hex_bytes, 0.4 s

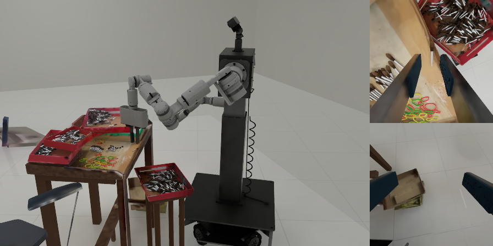R -112 914 2464, -72 68 16, 21 -1 98, 94. L -264 702 1651, 0 100 0, 85 0 -52, 26. Base. Camera 970, 0 34 94, 100 0 0

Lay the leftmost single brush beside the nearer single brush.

8008008008008008000007DE8178818017FF7FBB7E800800800
